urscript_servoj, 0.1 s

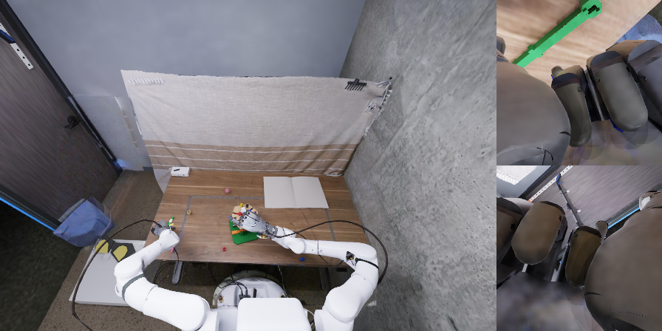R joints 17 -59 -107 -128 -59 -24 -31, 454 127 353, 46 75 -47, -17 -45 -88, 42, tips -16 -141 237, -13 -188 237, 4 -138 136, 28 -137 128, 36 -151 114. L joints -39 75 134 -97 -48 44 38, 541 567 69, 16 -4 -99, 35 94 2, 56, tips -61 137 223, -59 202 224, -24 140 124, -1 144 121, 16 150 113. Camera -42 73 1317, 67 -2 -74, -2 -100 1
servoj([0.2890, -1.0217, -1.8598, -2.2270, -1.0275, -0.4220, -0.5471]) # right
rq_move(142) # right
set_thumb([-0.016, -0.141, 0.237]) # right
set_index([-0.013, -0.188, 0.237]) # right
set_middle([0.004, -0.138, 0.136]) # right
set_ring([0.028, -0.137, 0.128]) # right
set_little([0.036, -0.151, 0.114]) # right
servoj([-0.6846, 1.3042, 2.3398, -1.6931, -0.8439, 0.7671, 0.6606]) # left
rq_move(105) # left
set_thumb([-0.061, 0.137, 0.223]) # left
set_index([-0.059, 0.202, 0.224]) # left
set_middle([-0.024, 0.140, 0.124]) # left
set_ring([-0.001, 0.144, 0.121]) # left
set_little([0.016, 0.150, 0.113]) # left

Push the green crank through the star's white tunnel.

rq_move(136) # right
set_index([-0.013, -0.187, 0.237]) # right
servoj([-0.6686, 1.2924, 2.3317, -1.6646, -0.8607, 0.7550, 0.6631]) # left
rq_move(101) # left
